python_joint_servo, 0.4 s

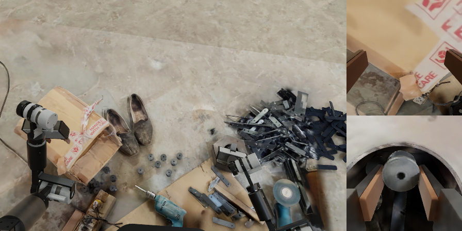R joints 125 -82 -120 -74 -1 73 40, 608 -302 63, 60 -13 -79, -22 -98 0, 30. L joints -127 -90 101 -111 -13 146 -21, 491 470 335, 2 -2 -100, 2 -100 2, 74. Camera 79 -25 1445, 45 2 -89, 7 -100 1
right.servo_j([2.188, -1.435, -2.090, -1.299, -0.011, 1.276, 0.703])
right.gripper.move(0.030)
left.servo_j([-2.222, -1.570, 1.767, -1.941, -0.236, 2.544, -0.372])
left.gripper.move(0.074)

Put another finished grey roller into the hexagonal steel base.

right.servo_j([2.195, -1.437, -2.093, -1.267, -0.009, 1.251, 0.705])
right.gripper.move(0.020)
